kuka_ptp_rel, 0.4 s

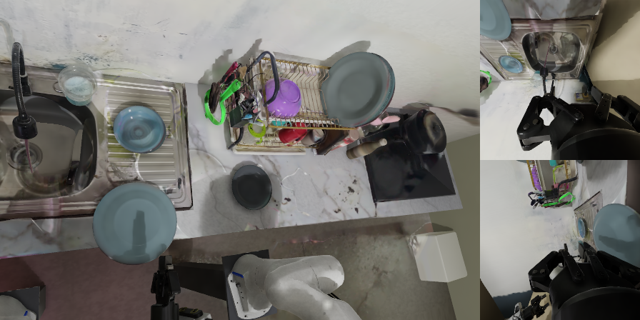R joints 5 -48 114 -145 -34 112 61, 105 -30 174, 99 -9 -5, -3 21 -98, 32. L joints 1 -64 8 -160 4 126 5, 348 440 396, 49 0 -87, 1 100 1, 87. Camera 150 200 1100, 23 -47 -85, -12 -88 45

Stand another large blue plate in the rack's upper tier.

R: PTP_REL {A1 -4.11, A2 -6.58, A3 7.99, A4 6.31, A5 0.61, A6 -1.16, A7 -2.00}
R: GRIP(33.4)
